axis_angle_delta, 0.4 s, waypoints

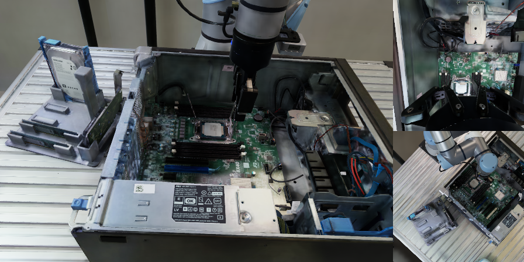R 315 14 97, 0 1 -100, 100 -4 0, 60. Camera 762 -104 473, -70 5 -71, 2 100 6

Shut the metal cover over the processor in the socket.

position: 0.0 -1.8 0.0; rotation: -0.09 0.26 0.96 0.2; gripper: 5.2
